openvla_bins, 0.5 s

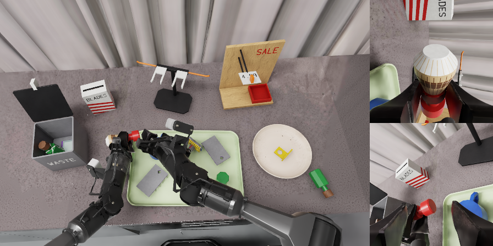R -84 35 722, -47 -45 76, 76 23 61, 55. L -181 49 794, 5 -73 68, 1 -68 -73, 30. Camera 848, -2 -46 -89

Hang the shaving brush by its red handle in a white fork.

127 129 129 128 128 127 142 144 122 120 134 189 86 52
